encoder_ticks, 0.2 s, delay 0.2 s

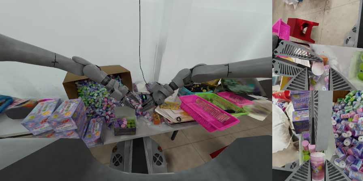R joints 31 -68 -130 -120 62 -17 41, 166 -28 215, -1 71 -71, 100 1 -1, 27. L joints -44 57 145 -110 -5 -39 -21, 167 16 248, 0 -71 -71, -26 68 -68, 41. Base. Camera -241 24 603, 86 -1 -50, -1 -100 0
2403,1277,573,677,2749,1857,2512,27,1548,2694,3694,792,1987,1607,1806,41,0,0,2048

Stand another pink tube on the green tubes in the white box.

2402,1277,572,678,2748,1858,2512,24,1553,2684,3692,783,1984,1630,1808,43,0,0,2048
